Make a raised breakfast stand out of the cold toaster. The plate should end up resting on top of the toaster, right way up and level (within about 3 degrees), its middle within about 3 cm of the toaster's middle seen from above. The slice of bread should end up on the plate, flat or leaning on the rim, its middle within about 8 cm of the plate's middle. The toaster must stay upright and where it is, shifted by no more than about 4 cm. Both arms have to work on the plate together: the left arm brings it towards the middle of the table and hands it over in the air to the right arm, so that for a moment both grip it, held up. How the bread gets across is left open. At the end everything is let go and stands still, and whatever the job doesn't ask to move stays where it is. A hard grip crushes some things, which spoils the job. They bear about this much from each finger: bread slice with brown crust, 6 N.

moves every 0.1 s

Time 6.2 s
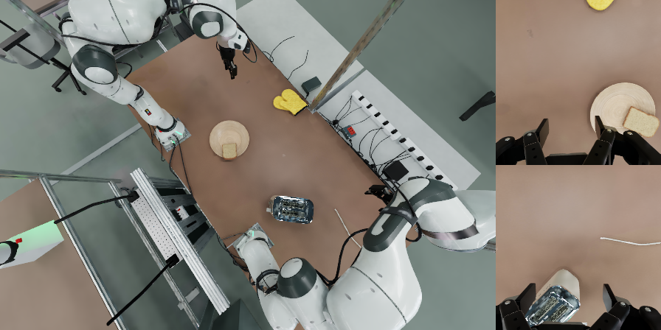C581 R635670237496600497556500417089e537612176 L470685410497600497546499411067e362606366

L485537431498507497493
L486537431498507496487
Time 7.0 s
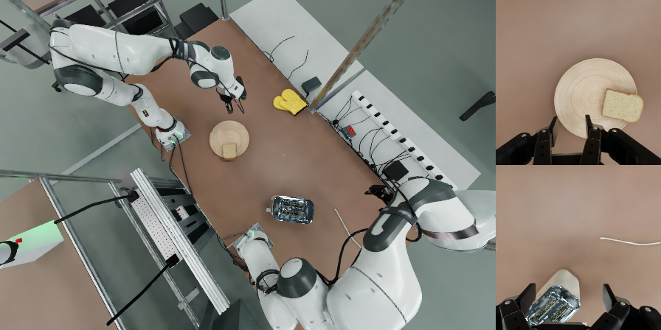C581 R635670237496600497556500417089e537612176 L466709368497600493529494404041e354606356

L489534435498506497494
L490534436498506497488
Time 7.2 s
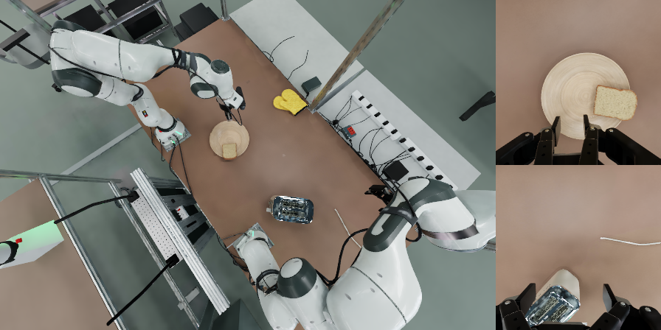C581 R635670237496600497556500417089e537612176 L465714358498600493524494403035e354606355

L491535435498506497493
L492536435498506497487
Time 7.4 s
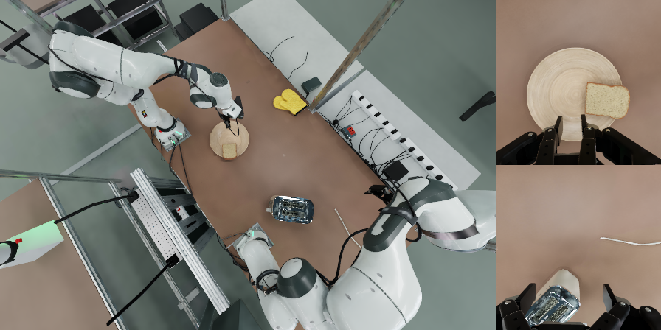C581 R635670237496600497556500417089e537612176 L463719349499600493520493402029e354607355

L494538434497506498493
L495539434497506498487
